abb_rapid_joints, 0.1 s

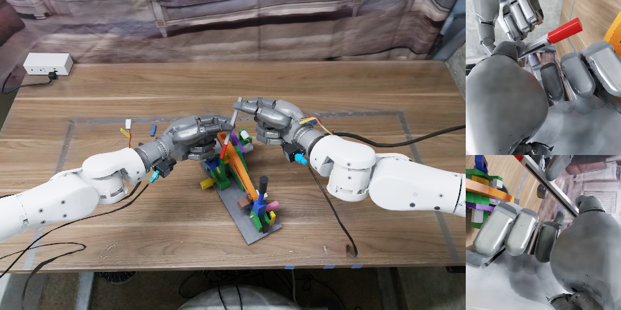R joints 10 -67 -92 -130 91 2 -37, 567 2 295, 25 97 -4, -67 20 71, 23, tips -41 -144 235, -39 -178 235, -14 -141 137, 7 -140 130, 21 -146 122. L joints -5 67 94 -110 -86 -9 0, 537 19 264, -16 -98 15, 68 -22 -70, 10, tips -54 160 215, -56 179 216, -25 149 131, -6 151 126, 10 156 118. Camera 37 28 877, 57 -1 -82, -3 -100 0
T_ROB_R: MoveAbsJ [10.5,-66.5,-91.5,-129.6,90.7,2.3,-36.7], vmax, fine, tool0;
T_ROB_R: g_MoveTo 23.1;
T_ROB_R: Set_thumb [-41.3,-144.5,235.0];
T_ROB_R: Set_index [-39.3,-178.0,234.6];
T_ROB_R: Set_middle [-13.6,-141.1,136.8];
T_ROB_R: Set_ring [7.0,-139.8,130.2];
T_ROB_R: Set_little [20.8,-146.3,122.0];
T_ROB_L: MoveAbsJ [-4.7,66.8,93.8,-110.4,-86.3,-9.5,0.1], vmax, fine, tool0;
T_ROB_L: g_MoveTo 9.8;
T_ROB_L: Set_thumb [-53.9,160.3,215.1];
T_ROB_L: Set_index [-55.6,178.5,216.0];
T_ROB_L: Set_middle [-24.9,149.4,130.6];
T_ROB_L: Set_ring [-5.8,150.9,125.7];
T_ROB_L: Set_little [10.2,155.9,118.1];

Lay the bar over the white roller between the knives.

T_ROB_R: MoveAbsJ [10.7,-66.4,-91.5,-129.4,91.0,1.7,-36.2], vmax, fine, tool0;
T_ROB_R: g_MoveTo 27.0;
T_ROB_R: Set_middle [-13.6,-141.1,136.7];
T_ROB_R: Set_ring [7.0,-139.8,130.1];
T_ROB_R: Set_little [20.8,-146.2,122.1];
T_ROB_L: MoveAbsJ [-4.8,67.0,93.8,-110.4,-86.4,-9.5,0.3], vmax, fine, tool0;
T_ROB_L: g_MoveTo 0.0;
T_ROB_L: Set_thumb [-54.0,160.2,215.2];
